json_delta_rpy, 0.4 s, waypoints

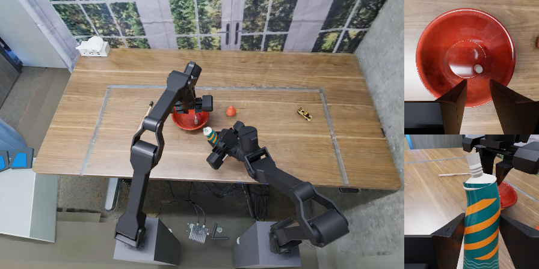R 338 -16 132, 60 69 -42, 79 -60 13, 36. L 474 74 103, 18 -10 -98, 1 -99 10, 28. Camera -96 2 934, 49 3 -87, 3 -100 -1

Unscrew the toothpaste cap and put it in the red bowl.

{"right": {"position": {"x": 5.1, "y": 46.1, "z": -30.2}, "rotation": {"roll": -22.8, "pitch": 17.0, "yaw": 2.1}, "grip": 0.00}, "left": {"position": {"x": -19.1, "y": 100.9, "z": 32.8}, "rotation": {"roll": 2.5, "pitch": -8.6, "yaw": -10.7}, "grip": 0.34}}
